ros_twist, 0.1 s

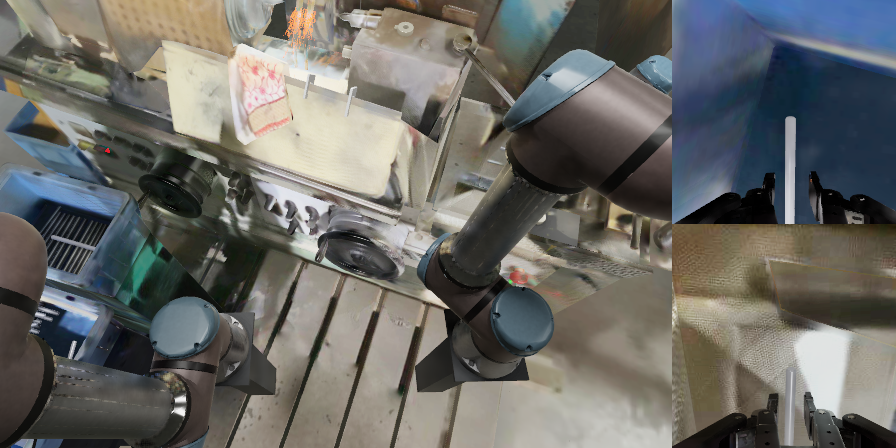R 444 -509 138, 9 26 -96, -94 34 0, 26. L -55 653 33, 20 -18 -96, 3 98 -18, 34. Camera -180 31 998, 46 0 -89, -2 -100 -1

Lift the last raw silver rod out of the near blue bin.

right_twist: {linear: {x: -0.002, y: -0.008, z: 0.007}, angular: {x: 0.00, y: 0.00, z: 0.00}}
right_gripper: {position: 0.026}
left_twist: {linear: {x: 0.000, y: 0.000, z: 0.000}, angular: {x: 0.00, y: 0.00, z: 0.04}}
left_gripper: {position: 0.000}
